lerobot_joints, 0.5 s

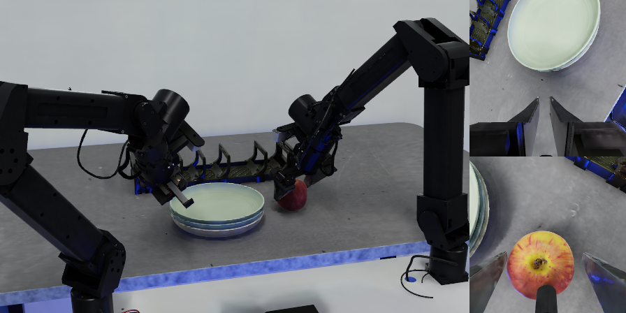R joints 24 96 54 -18 -2 -5, 349 -133 39, 41 24 -88, 51 -86 0, 90. L joints -45 52 37 -40 -16 26, 206 162 119, 57 -21 -79, -77 -46 -44, 12. Camera -813 271 558, 92 -22 -34, -23 -97 0
{"right_j1.pos": 24.5, "right_j2.pos": 95.7, "right_j3.pos": 53.8, "right_j4.pos": -18.3, "right_j5.pos": -2.5, "right_j6.pos": -5.0, "right_grip.pos": 100, "left_j1.pos": -44.8, "left_j2.pos": 51.8, "left_j3.pos": 37.0, "left_j4.pos": -39.9, "left_j5.pos": -16.1, "left_j6.pos": 26.1, "left_grip.pos": 14}

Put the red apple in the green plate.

{"right_j1.pos": 24.5, "right_j2.pos": 95.8, "right_j3.pos": 53.8, "right_j4.pos": -18.3, "right_j5.pos": -2.6, "right_j6.pos": -5.0, "right_grip.pos": 100, "left_j1.pos": -38.3, "left_j2.pos": 47.4, "left_j3.pos": 35.8, "left_j4.pos": -42.6, "left_j5.pos": -13.5, "left_j6.pos": 29.1, "left_grip.pos": 15}
